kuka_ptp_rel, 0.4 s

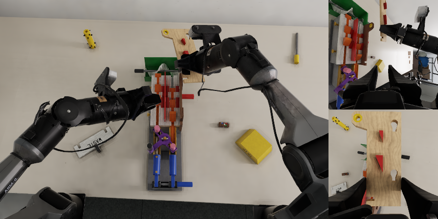R joints 27 105 -91 15 52 8, 399 -45 192, 32 36 -88, 25 -92 -29, 67. L joints -28 69 -48 -55 37 -8, 253 58 262, 40 -73 -55, 10 -57 82, 21. Camera -3 12 840, 38 3 -93, 5 -100 -1

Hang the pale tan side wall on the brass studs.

R: PTP_REL {A1 3.58, A2 -6.90, A3 7.54, A4 2.74, A5 -2.13, A6 3.83}
R: GRIP(53.9)
L: GRIP(20.5)
